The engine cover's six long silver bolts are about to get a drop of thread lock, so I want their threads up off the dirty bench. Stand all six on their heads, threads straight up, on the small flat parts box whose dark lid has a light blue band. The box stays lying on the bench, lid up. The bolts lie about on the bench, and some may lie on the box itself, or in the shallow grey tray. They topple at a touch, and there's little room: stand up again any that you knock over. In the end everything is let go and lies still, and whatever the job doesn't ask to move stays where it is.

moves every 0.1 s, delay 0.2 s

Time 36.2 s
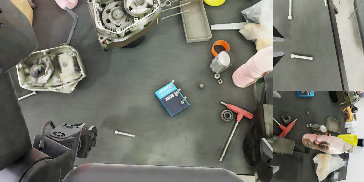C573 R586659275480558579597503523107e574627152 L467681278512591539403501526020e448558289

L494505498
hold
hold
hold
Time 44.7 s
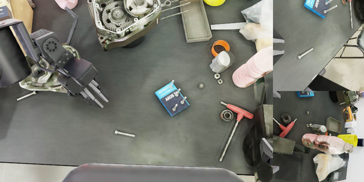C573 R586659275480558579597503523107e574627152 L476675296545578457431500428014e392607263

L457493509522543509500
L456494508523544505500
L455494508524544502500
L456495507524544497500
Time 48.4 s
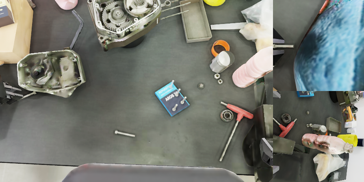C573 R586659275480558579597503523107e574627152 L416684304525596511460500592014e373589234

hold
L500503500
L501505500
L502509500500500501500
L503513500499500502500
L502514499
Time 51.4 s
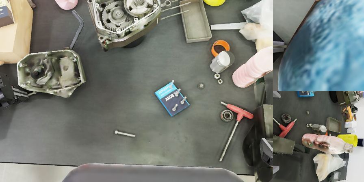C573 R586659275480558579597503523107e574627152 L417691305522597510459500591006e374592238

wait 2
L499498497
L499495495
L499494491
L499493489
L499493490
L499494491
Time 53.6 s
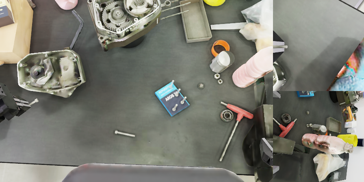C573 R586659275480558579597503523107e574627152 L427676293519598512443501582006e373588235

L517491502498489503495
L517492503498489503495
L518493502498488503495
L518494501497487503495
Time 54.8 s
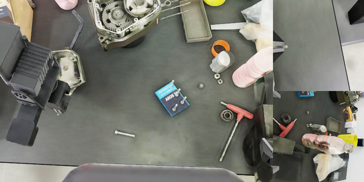C573 R586659275480558579597503523107e574627152 L454668291497599489402500520006e387595262

L535501501484473499495
L535501500484473497495
L534501501485473495495e510503508
L532502502486474494495e507503506
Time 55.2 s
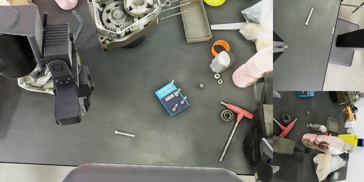C573 R586659275480558579597503523107e574627152 L469668290507594466402500479006e393598269

L528502503487475494495
L528503503488476493495
L526504502489477492495
L525503502489477491495
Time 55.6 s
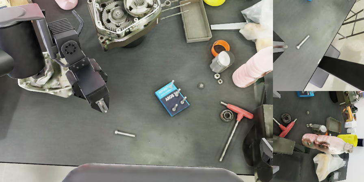C573 R586659275480558579597503523107e574627152 L481668291531584455417500444006e396600270

L523503503490477490495
L521504503492478490495
L520504502493479490495
L519504502494479489495
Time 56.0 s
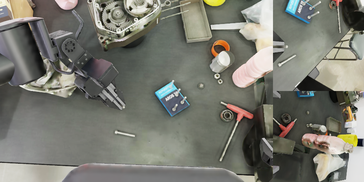C573 R586659275480558579597503523107e574627152 L493670293559570459443500418006e394605267

L517504502494479489495
L516504501495480489495
L515504501496481489495
L515504500497481489495
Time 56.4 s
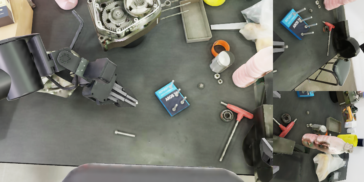C573 R586659275480558579597503523107e574627152 L501671295579556476471501404006e392610261

L515504501497481488495
L516503500498482488496
L516505501499482488496
L517505500499483488496
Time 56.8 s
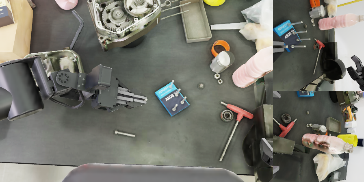C573 R586659275480558579597503523107e574627152 L508672297591541499498501400006e391615256

L520507501500483488496e510521494
L523508503501483489496e515524496
L525511501500490493496
L526512501500495495496
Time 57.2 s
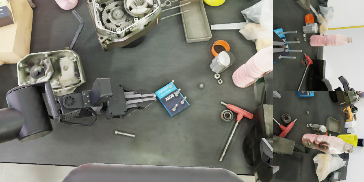C573 R586659275480558579597503523107e574627152 L514673299594527521521501402006e393622253

L520510504501497497496
L514509503
L508506503
L505504503
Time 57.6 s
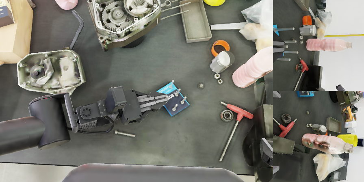C573 R586659275480558579597503523107e574627152 L523678299594521528528500404006e400630253

L502502502
L501501502
hold
hold
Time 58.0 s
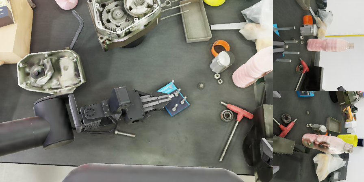C573 R586659275480558579597503523107e574627152 L524680300594521528528500404006e402631254

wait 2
L500501501500500500514
L500501500500500501510
L500500500500500501507
L500498500
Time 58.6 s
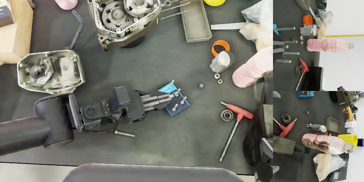C573 R586659275480558579597503523107e574627152 L524680300594521528529500404011e402631254

L498498500
L497497500
L493494497
L488491494
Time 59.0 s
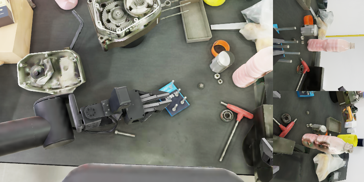C573 R586659275480558579597503523107e574627152 L524680300594522528528500404015e400630254

L478493488497503510500
L472494482494506519500
L474492484495509525500
L480494487496510528500
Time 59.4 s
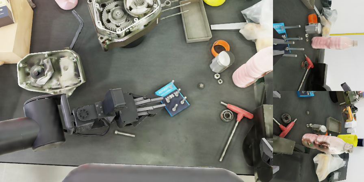C573 R586659275480558579597503523107e574627152 L518679296592532524526499403015e396625253

L484493489497510530500
L484493489498511530500
L487492489500512530500
L487494489500512531500
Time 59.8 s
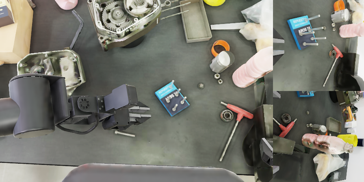C573 R586659275480558579597503523107e574627152 L508680289572569508514498401015e393613261

L488495488502513532506
L487497490503513533506
L489499490503513533500e576480544
L491500491504513533500e584470538
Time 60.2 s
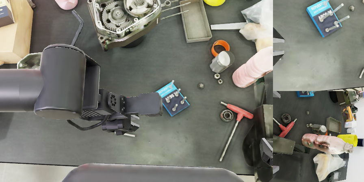C573 R586659275480558579597503523107e574627152 L499680282533594498499499400017e409606278

L489504496506512530500
L490507497506510525500
L491510497504506516500e545473507
L494511500503504508500e526478504
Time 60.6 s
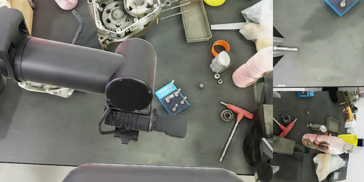C573 R586659275480558579597503523107e574627152 L495682278490600500484499401020e438598290

L495505503502502503500
L497501501
hold
hold
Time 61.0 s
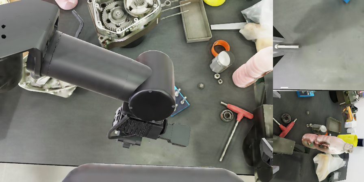C573 R586659275480558579597503523107e574627152 L493685277480598504480499402020e448592292

hold
L499502499500500501494
L500504499500500501494
L500508499e507490501
L501511499e508489501
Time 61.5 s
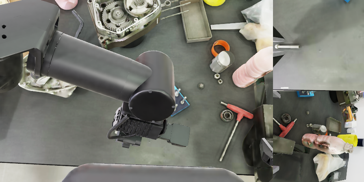C573 R586659275480558579597503523107e574627152 L492686277479598504480499402017e449591292

L498510502
L499510501
L500508499
L500505498e504495500
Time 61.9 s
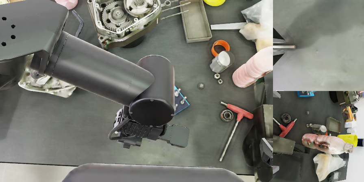C573 R586659275480558579597503523107e574627152 L493689277479598504480500402015e451589292

L500503499e505491500
hold
L500500501501500500486
L501501500500500500486
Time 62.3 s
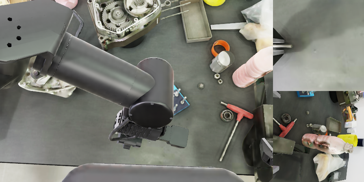C573 R586659275480558579597503523107e574627152 L492691277479598503480499402015e452589292

L500500499500500500493
L500500499500500500494
L500496499500500500494
L500492500
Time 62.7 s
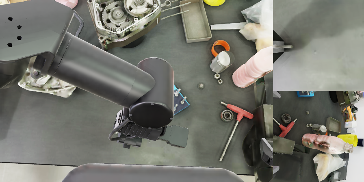C573 R586659275480558579597503523107e574627152 L493691277479598504480500402007e452588292

L500492501
L500493502
L500496501e501492500
L500498502e501493500
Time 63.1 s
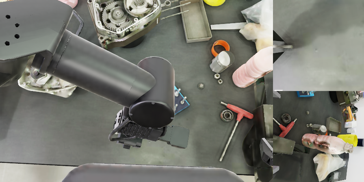C573 R586659275480558579597503523107e574627152 L493689276479598504480499402007e452587292

hold
hold
hold
hold
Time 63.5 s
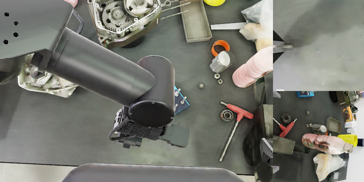C573 R586659275480558579597503523107e574627152 L493689277479598504480499402007e452585292

L500493500
L501486501
L505477507499497494494
L508470513498495489494
L509477519498491482494
L511486520498489476494e436498494
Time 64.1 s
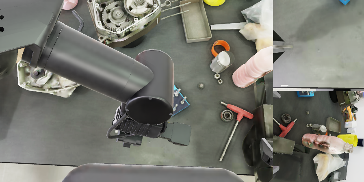C573 R586659275480558579597503523107e574627152 L494682277484599502482499402007e448582292

L508494516497488474494e431507488
L507497515498488475494
L506499514499488475494
L506500512499488475494
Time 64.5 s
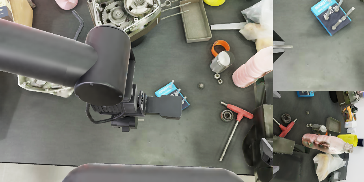C573 R586659275480558579597503523107e574627152 L499677285517599500495501400007e425581289

L505501511500488475494
L504502511501488475494
L503504509501489476494
L503505508501489477494
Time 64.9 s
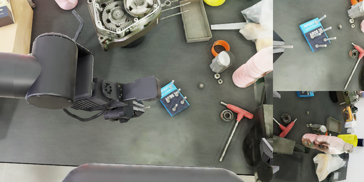C573 R586659275480558579597503523107e574627152 L505675293556583508512502401007e402591277

L504506507502489477494
L504508509503488478494
L504510508504488479494
L506510507505489479494
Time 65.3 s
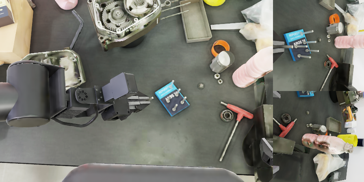C573 R586659275480558579597503523107e574627152 L508674297577561520524502403007e393601267

L508512507505490479494
L513513508506490480494
L517516509505492485494
L520517508503495489494
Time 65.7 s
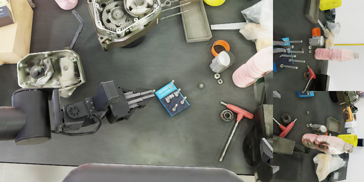C573 R586659275480558579597503523107e574627152 L513675303588528540541501409007e395615262

L516515507502497495494
L511514505
L506509504
L503506503
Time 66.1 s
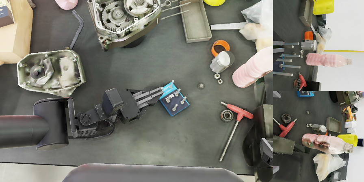C573 R586659275480558579597503523107e574627152 L519680305588518544545500411007e402625262

L501505502
L500504501
L499502501
hold
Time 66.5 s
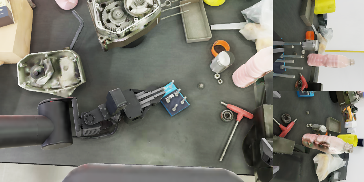C573 R586659275480558579597503523107e574627152 L520682306588518544545501411007e405626262

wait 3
L499501501499500500514
L500500501499500500508
L499500500500500500506
hold
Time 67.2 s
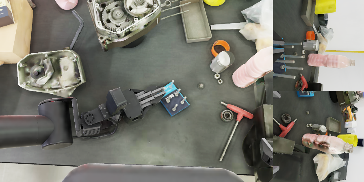C573 R586659275480558579597503523107e574627152 L520683306588518544545500411011e405627262

L499498500
L498497499
L493487496499500503500
L488479494497500506500
L481464493494500513500
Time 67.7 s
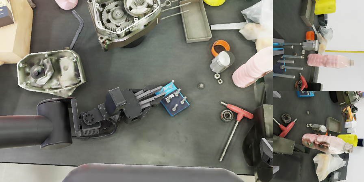C573 R586659275480558579597503523107e574627152 L519681305587520544545500411015e401623262

L476456490491500518500
L482455493496501511500
L489466497500501504500
L494487499
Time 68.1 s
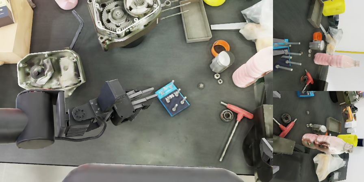C573 R586659275480558579597503523107e574627152 L512670301582540541545499411015e392611262

L498494501
hold
hold
hold
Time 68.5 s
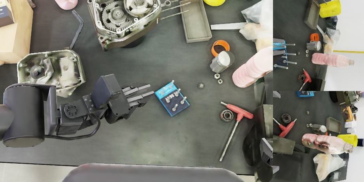C573 R586659275480558579597503523107e574627152 L510665301581542541545500411015e389605261

hold
hold
hold
hold
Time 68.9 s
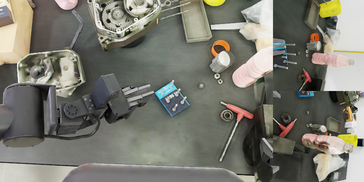C573 R586659275480558579597503523107e574627152 L510664301581542541545500411015e389605261

hold
hold
hold
hold
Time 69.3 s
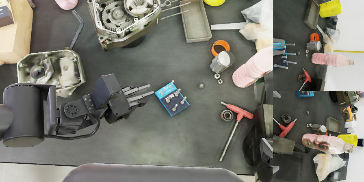C573 R586659275480558579597503523107e574627152 L510664301581542541545500411015e389605261

hold
hold
hold
hold
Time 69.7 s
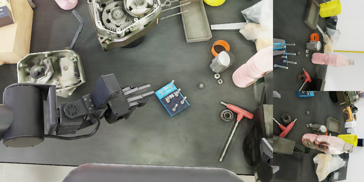C573 R586659275480558579597503523107e574627152 L510664301581542541545500411015e389605261

done
